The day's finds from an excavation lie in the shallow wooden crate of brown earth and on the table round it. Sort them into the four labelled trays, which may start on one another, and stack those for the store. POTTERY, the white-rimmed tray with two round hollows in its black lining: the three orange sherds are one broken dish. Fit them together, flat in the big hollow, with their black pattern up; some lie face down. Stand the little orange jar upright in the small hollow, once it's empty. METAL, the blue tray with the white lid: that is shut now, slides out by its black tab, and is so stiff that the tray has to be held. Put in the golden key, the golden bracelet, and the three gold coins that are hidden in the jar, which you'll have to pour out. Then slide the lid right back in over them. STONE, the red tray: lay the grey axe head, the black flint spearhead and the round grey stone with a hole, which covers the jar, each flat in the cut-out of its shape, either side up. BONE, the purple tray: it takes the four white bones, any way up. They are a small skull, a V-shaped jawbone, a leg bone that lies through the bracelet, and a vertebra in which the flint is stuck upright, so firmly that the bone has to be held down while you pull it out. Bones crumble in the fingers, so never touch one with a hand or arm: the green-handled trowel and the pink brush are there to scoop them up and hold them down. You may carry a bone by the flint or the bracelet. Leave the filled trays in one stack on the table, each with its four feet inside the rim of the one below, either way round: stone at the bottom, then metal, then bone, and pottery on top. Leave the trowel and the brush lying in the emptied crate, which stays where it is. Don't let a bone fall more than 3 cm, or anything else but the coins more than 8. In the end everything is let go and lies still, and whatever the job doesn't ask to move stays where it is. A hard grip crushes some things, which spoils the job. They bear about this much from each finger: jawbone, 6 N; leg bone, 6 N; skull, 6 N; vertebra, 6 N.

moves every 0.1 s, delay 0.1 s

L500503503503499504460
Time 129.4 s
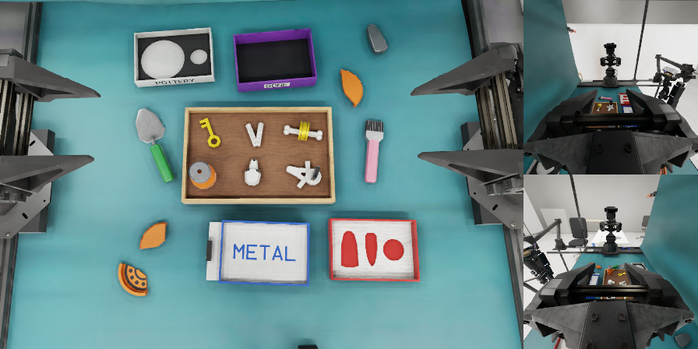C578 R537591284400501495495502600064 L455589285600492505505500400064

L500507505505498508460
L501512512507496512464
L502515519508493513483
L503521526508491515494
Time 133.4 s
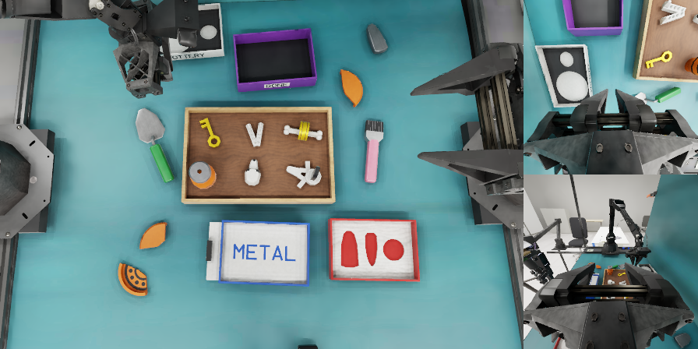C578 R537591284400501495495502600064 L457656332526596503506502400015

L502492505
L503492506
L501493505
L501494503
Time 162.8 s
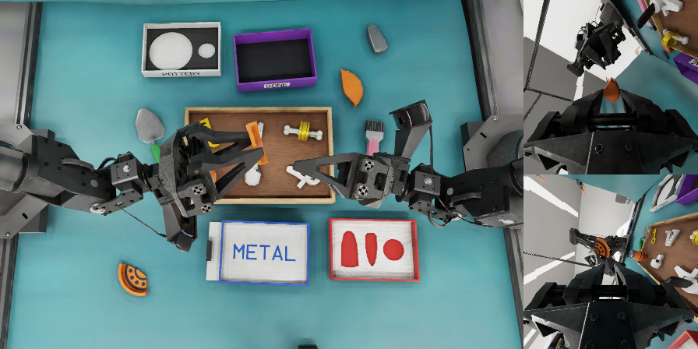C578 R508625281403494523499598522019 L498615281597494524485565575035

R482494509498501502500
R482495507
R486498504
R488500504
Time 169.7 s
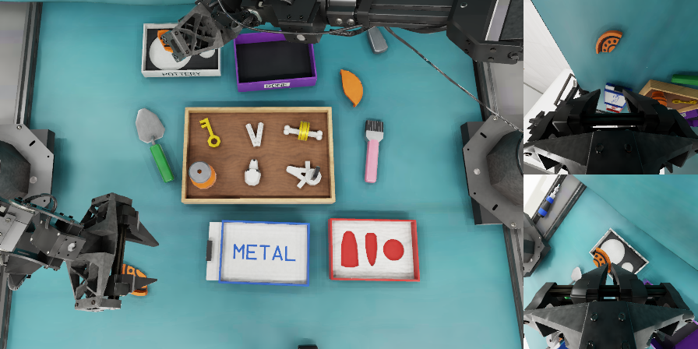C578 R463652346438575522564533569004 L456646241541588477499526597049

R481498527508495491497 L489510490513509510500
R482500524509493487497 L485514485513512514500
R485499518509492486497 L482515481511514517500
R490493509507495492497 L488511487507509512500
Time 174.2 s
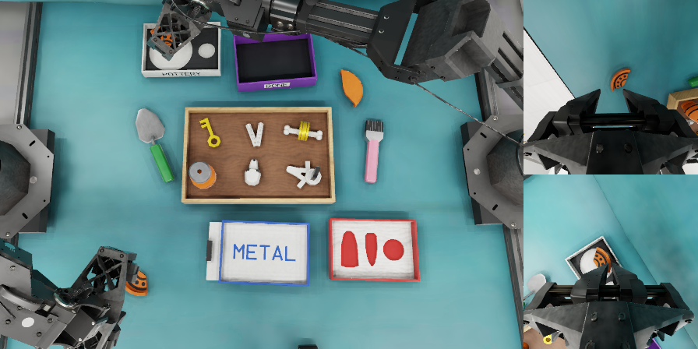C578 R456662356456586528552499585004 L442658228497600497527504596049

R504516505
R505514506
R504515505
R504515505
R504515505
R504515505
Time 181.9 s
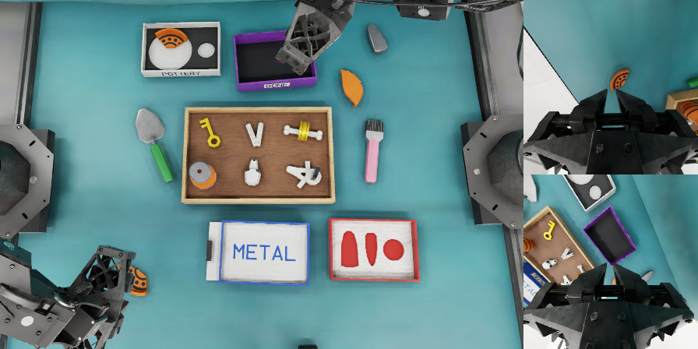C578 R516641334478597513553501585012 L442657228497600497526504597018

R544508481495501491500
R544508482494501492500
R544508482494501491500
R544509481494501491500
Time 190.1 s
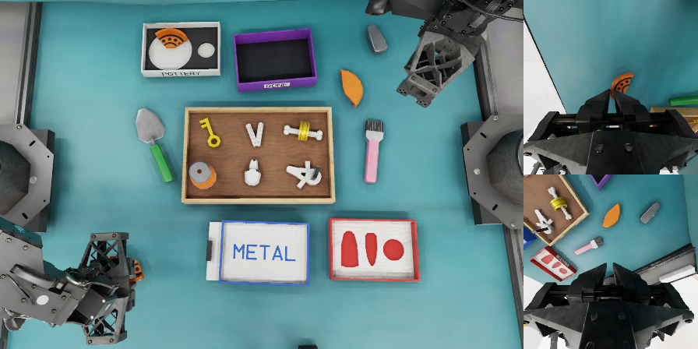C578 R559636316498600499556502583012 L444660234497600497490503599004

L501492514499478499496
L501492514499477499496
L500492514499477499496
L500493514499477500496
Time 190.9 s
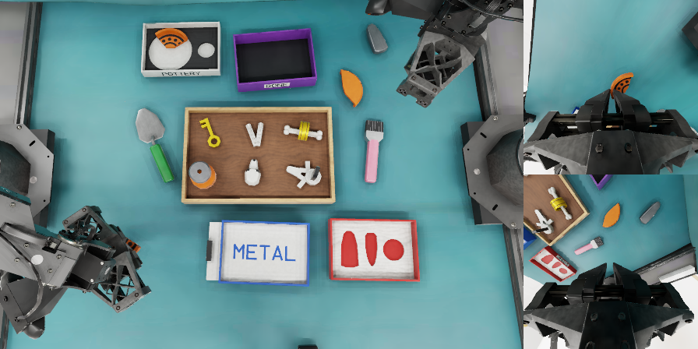C578 R559636316498600499556502583012 L447656245500600496441503580004

L501493514499477499496
L501492514500477500496
L501492513499477500496
L502492513499477499496
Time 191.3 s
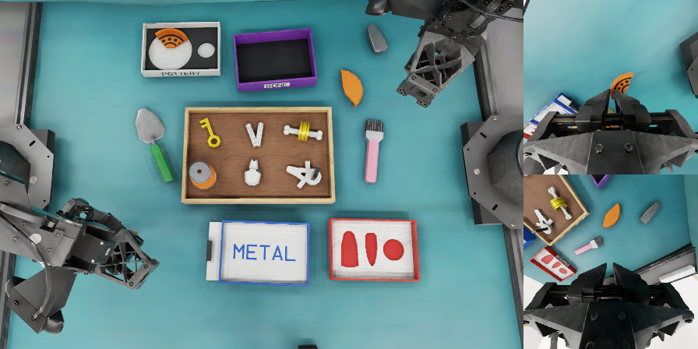C578 R559636316498600499556502583012 L447654251501600496420503561004

L503492513499477499496
L501493513500477499496
L501493513500477499496
L502493513500478499496
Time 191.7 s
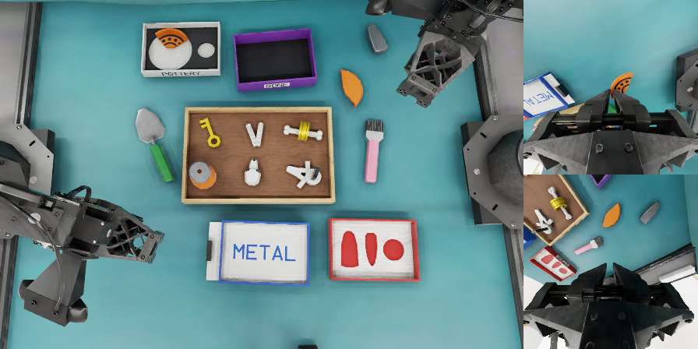C578 R559636316498600499556502583012 L448652257502600497405503532004

L502493514499478499496
L503494514499477499496
L502495513499477499496
L502497513499477499496
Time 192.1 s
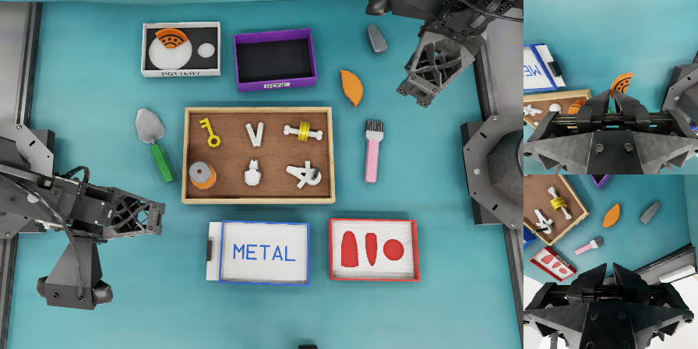C578 R559636316498600499556502583012 L449651263503600498400503508004

L502497513500477499496
L502498513500477499496
L501498513500478499496
L502498514499478499496
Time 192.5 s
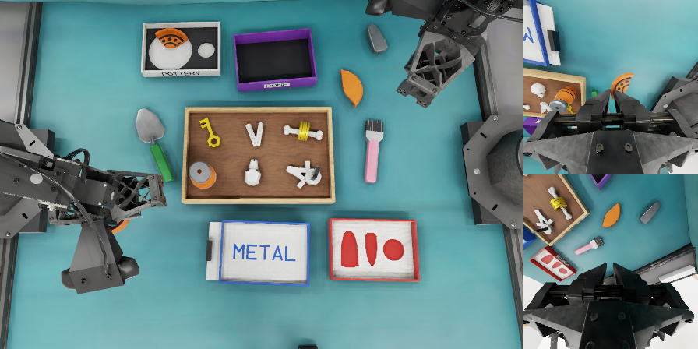C578 R559636316498600499556502583012 L449651269503600499402503480004

L503497514499477498496
L503498514500477498496
L503498513500477498496
L504497513500477498496
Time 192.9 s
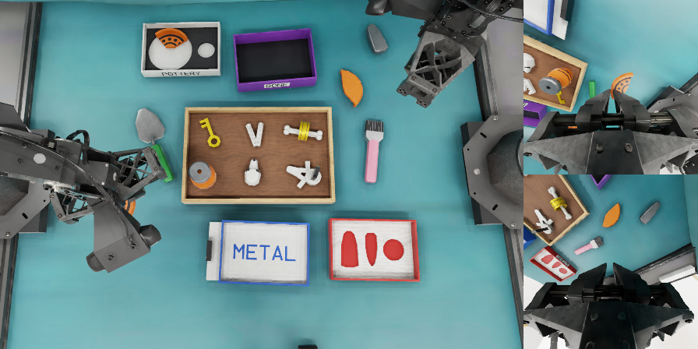C578 R559636316498600499556502583012 L449651275503600500412503453004

L504497514500477498496
L503498513500479499496
L503497511500482499496
L503498510500485499496
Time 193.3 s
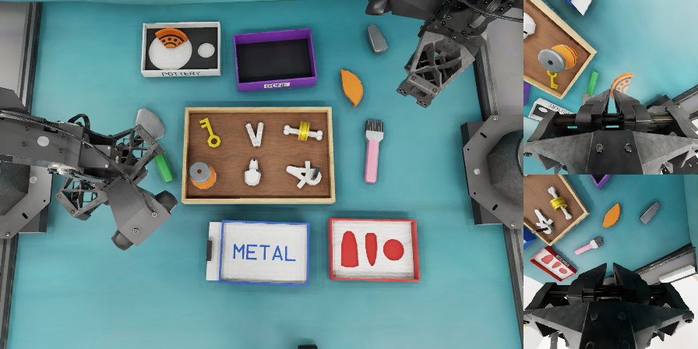C578 R559636316498600499556502583012 L448651280503600501428503431004

L503498509500486498496
L504498508500487498496
L504498509500486498496
L504498507500489499496
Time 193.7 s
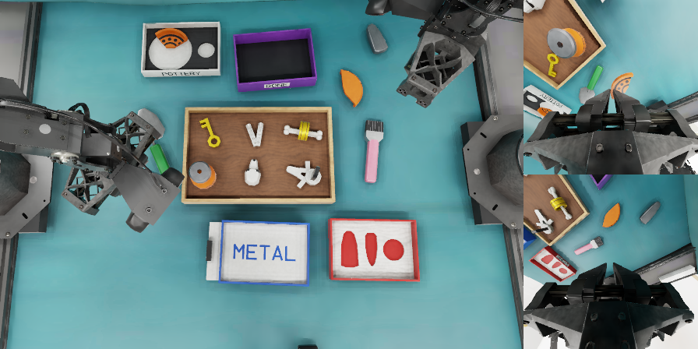C578 R559636316498600499556502583012 L448651284503600502441503420004

L503498504500494499496
L503498502
L504497500
L504498500
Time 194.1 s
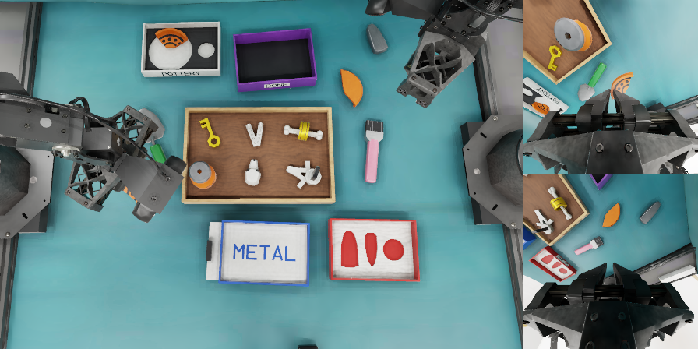C578 R559636316498600499556502583012 L447651285503600502446503416004

L504498500
L504498500
L503498500
L504497500
L503498500
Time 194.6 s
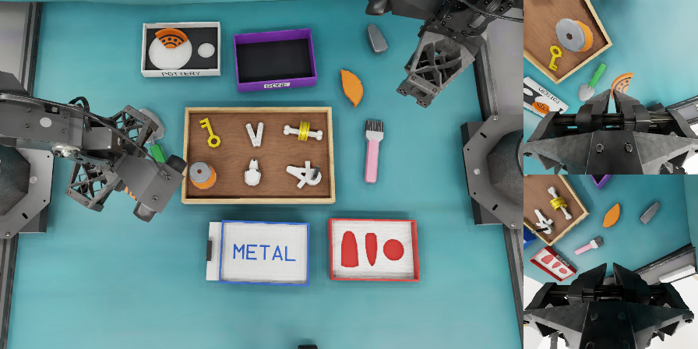C578 R559636316498600499556502583012 L448651285503600502447503415004

L502499500
hold
hold
L500500505499492500496
L500500510500484500496
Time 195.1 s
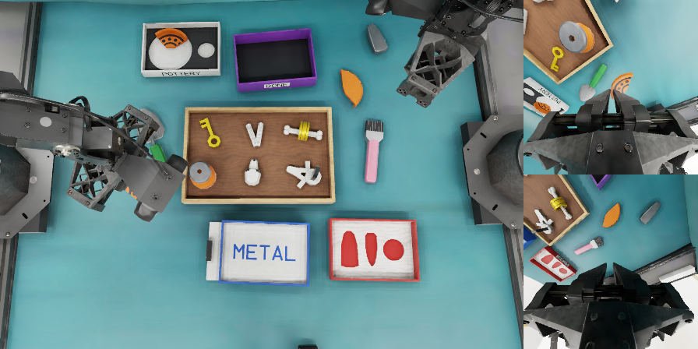C578 R559636316498600499556502583012 L448650285504600502448504415004

L500500514500478500496
L500501515500478500496
L500501515500478500496
L500501516500478500496
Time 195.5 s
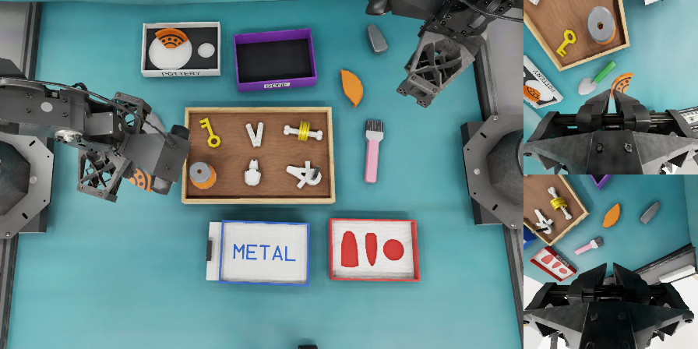C578 R559636316498600499556502583012 L448650290504600503472504404004

L500501515500478500496
L500501515499478500496
L500501516500478501496
L500502515500478501496
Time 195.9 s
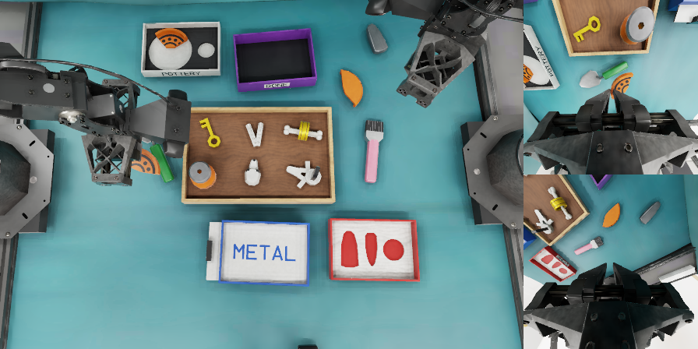C578 R559636316498600499556502583012 L447650296503600504500504400004

L500502515500478500496
L499502515500478500496
L499502516500478501496
L500501516500478501496
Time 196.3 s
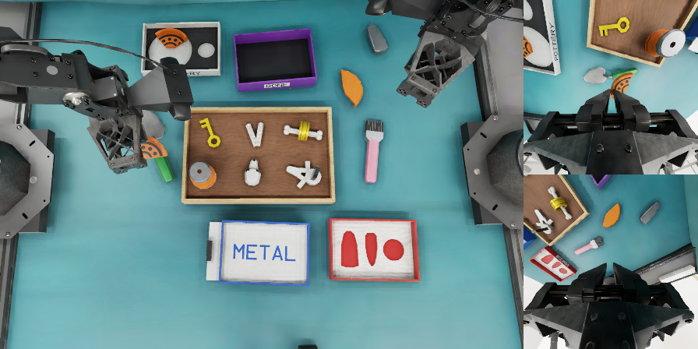C578 R559636316498600499556502583012 L446650301502600504528504404004

L500501516500478501496
L499501516499478501496
L499501516499478500496
L498502516500478500496
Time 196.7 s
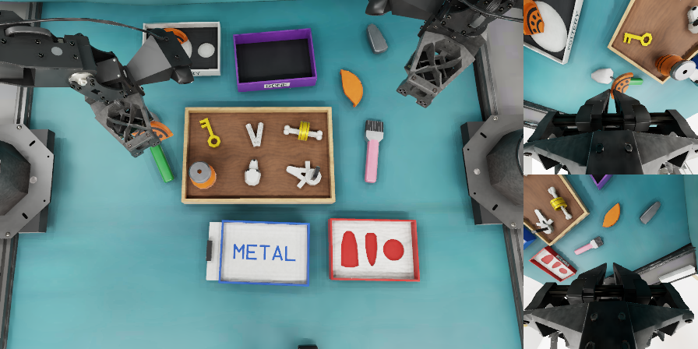C578 R559636316498600499556502583012 L445650306501600504554503416004

L499502515500478500496
L499503515500478501496
L499503515500478501496
L499504516500479500496
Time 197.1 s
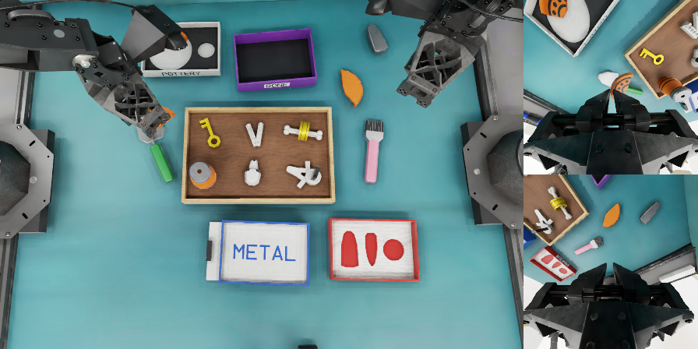C578 R559636316498600499556502583012 L444650310499600504576503435004

L498504516500479500496
L499504517500478500496
L499504516500478501496
L499504516500478501496
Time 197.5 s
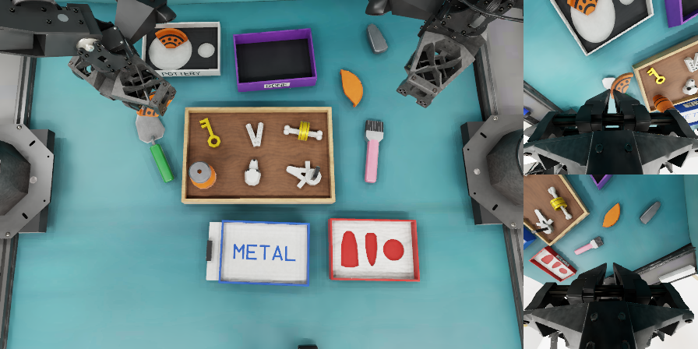C578 R559636316498600499556502583012 L443651315498600504591503458004

L499504515500478500496
L498504516500478500496
L498504516500478500496
L499505516499478501496
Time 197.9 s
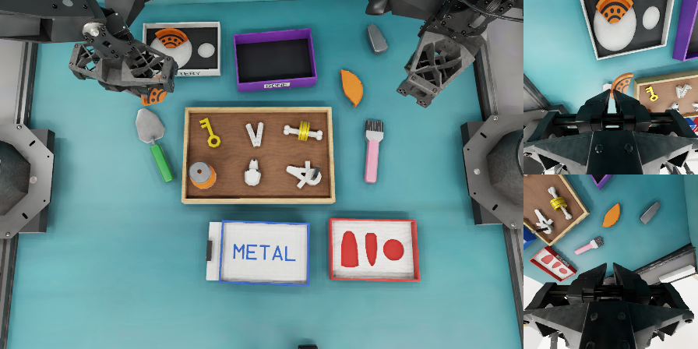C578 R559636316498600499556502583012 L443652319497600503599503486004

L499504516500479501496
L498504516500479501496
L498504516500479500496
L497505516500478500496
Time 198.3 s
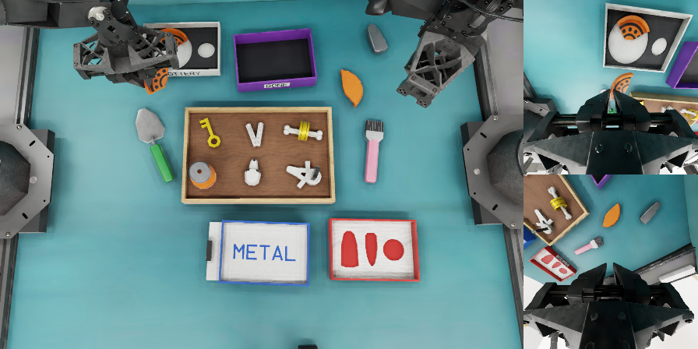C578 R559636316498600499556502583012 L443653323496600502599503514004

L498504516500478500496
L498504515499478501496
L498504516499478501496
L498504516500478501496
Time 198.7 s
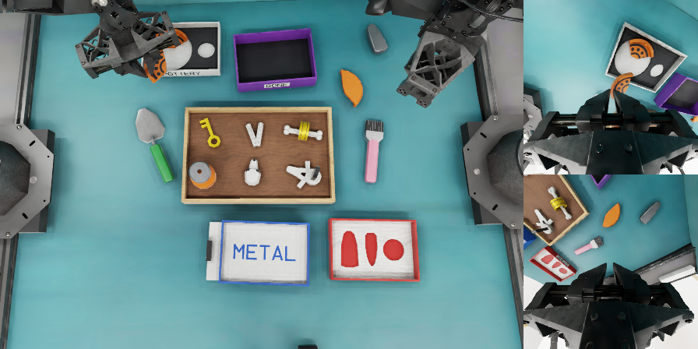C578 R559636316498600499556502583012 L443654328496600501591503541004

L498504515500478500496
L498504514500479500496
L498503510500487501496
L498503509500488501496
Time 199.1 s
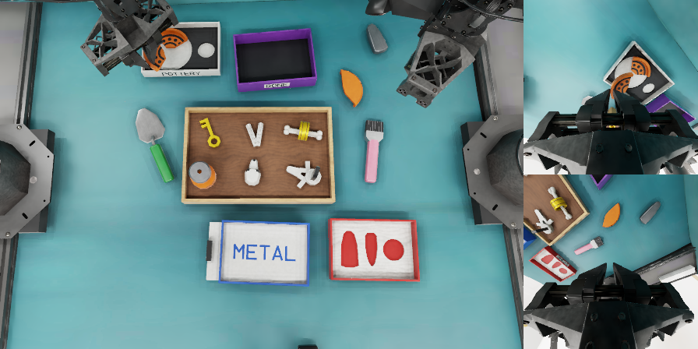C578 R559636316498600499556502583012 L444656332496600500577503564004

L499504508500488500496
L498504508500489501496
L498505507500491500496
L497507505499493501496
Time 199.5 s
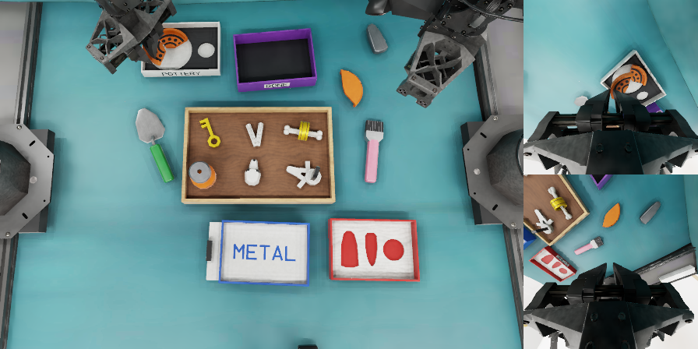C578 R559636316498600499556502583012 L444657334496600499567503574004

L498507505500495500496
L498506502500497501496
L498506501
L498505500
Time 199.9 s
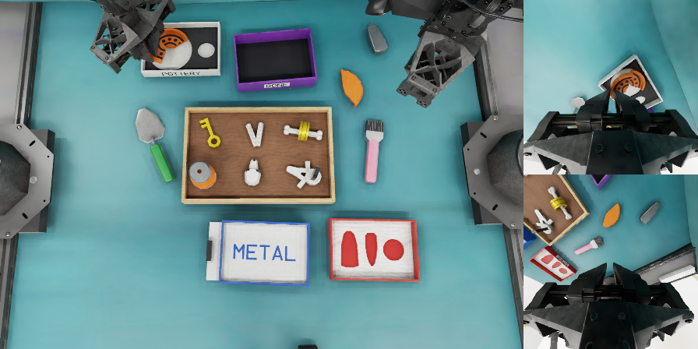C578 R559636316498600499556502583012 L444659336496600499562503578004

L498503499
L498502499
L498501499
L498501499
L498501499
hold
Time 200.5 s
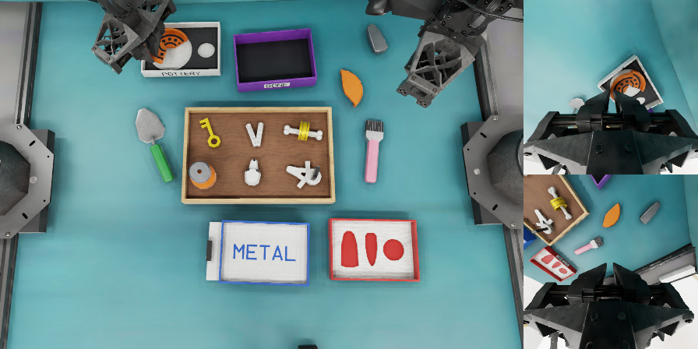C578 R559636316498600499556502583012 L444659336496600499562503578004

L498501499
L498501498
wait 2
L498502499499501500496
L497504498499504500496
L497505498500503500496
L498505499
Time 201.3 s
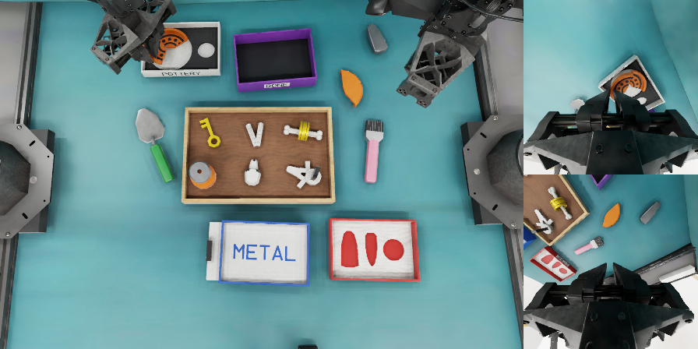C578 R559636316498600499556502583012 L444660336496600499564503577004

L498506500
L498508500
L498507500
L499506500
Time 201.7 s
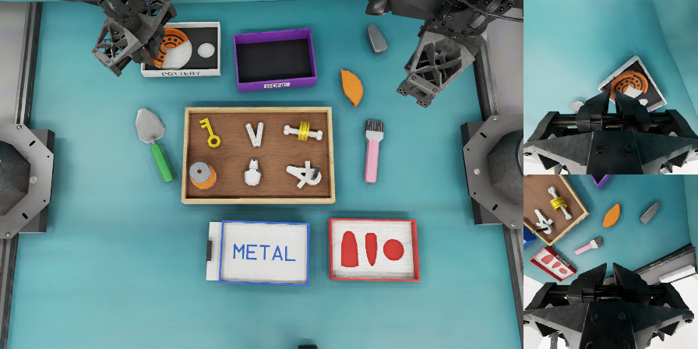C578 R559636316498600499556502583012 L444662336496600500564503577004

L498506499
L498504499
L498502500
L498502499
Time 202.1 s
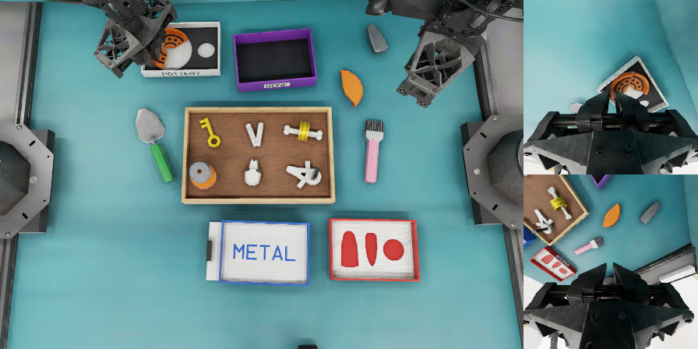C578 R559636316498600499556502583012 L444663336496600500564503577004

L498502499
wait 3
L500501501500503500496
L499501502500506500496
L500502502500506500496
L501501503500505500496
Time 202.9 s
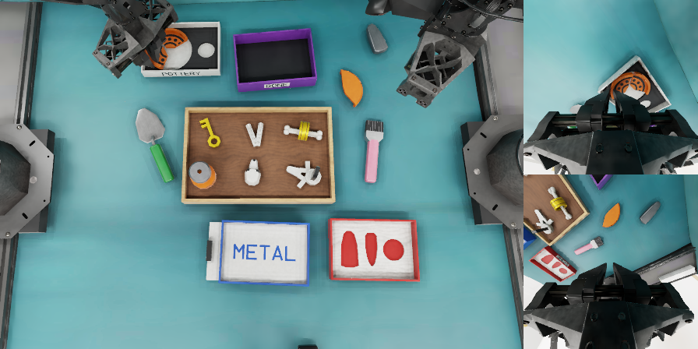C578 R559636316498600499556502583012 L443664336496600500568503573004

L502500502500503500496
L501500502
L501501502
L501503502
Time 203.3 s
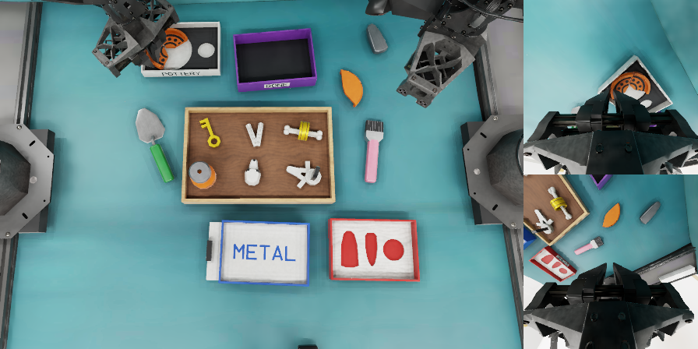C578 R559636316498600499556502583012 L443664336496600500570503571004

L500503502
L499503500
hold
hold
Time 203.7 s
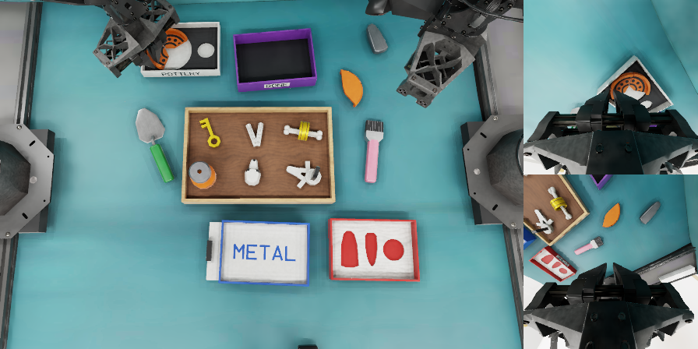C578 R559636316498600499556502583012 L443665336496600500570503571004

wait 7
L500501501500500500514
L499501501500500500507
hold
hold
L502499498
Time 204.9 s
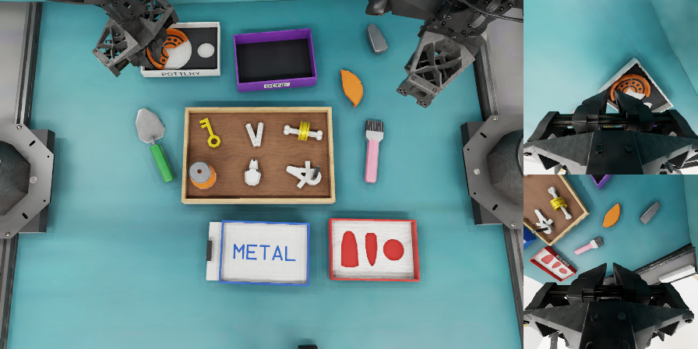C578 R559636316498600499556502583012 L443665337496600500570503572011

L502499499
hold
L501499499
L502498499
L501495499
L501491499
L501481499
L502473501
L504472501
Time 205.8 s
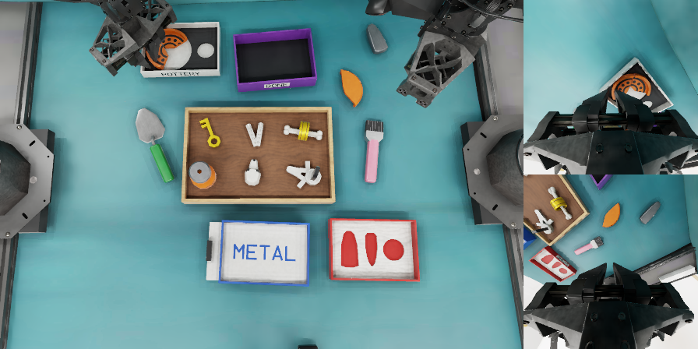C578 R559636316498600499556502583012 L442663336495600499570505571011

L505474502
L505482503
L505488503
L505492503
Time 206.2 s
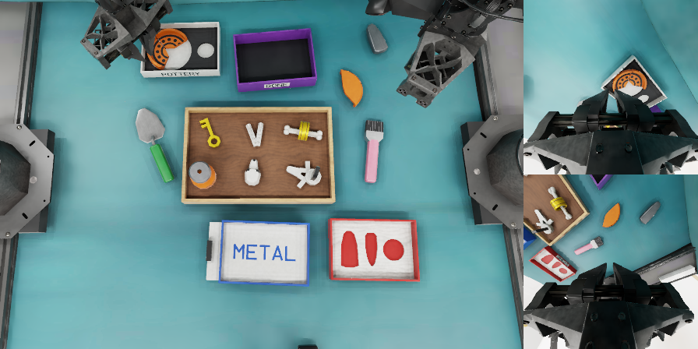C578 R559636316498600499556502583012 L442657336494600498570505571011

L505493503
L504495503
L502497501
L501498501
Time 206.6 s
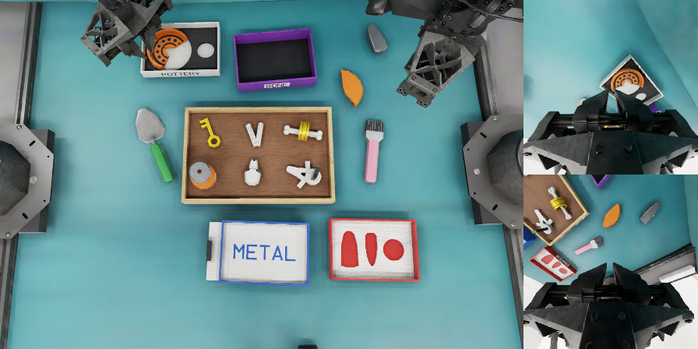C578 R559636316498600499556502583012 L443655337496600499570504571011

hold
hold
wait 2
R498501501500502500540 L498499499500502501500
R497504502500504500540 L497497499500504501500
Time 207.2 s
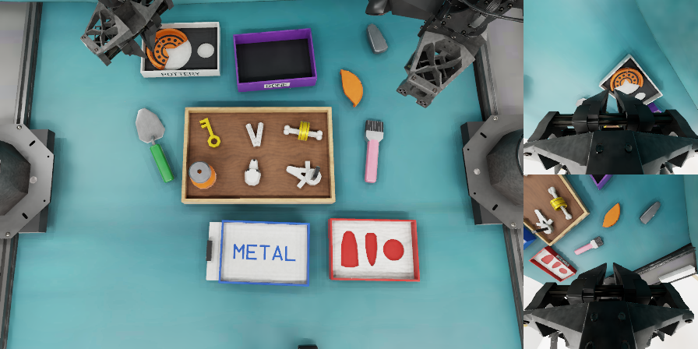C578 R559636316498600499557502582025 L443655337496600500570503571011

R494510505500509500532 L494495496500508501500
R491515508500513500513 L491492494500512500500
R487520510500517500500 L486490491500516501500
R486523513500520500500 L482490489499519502500
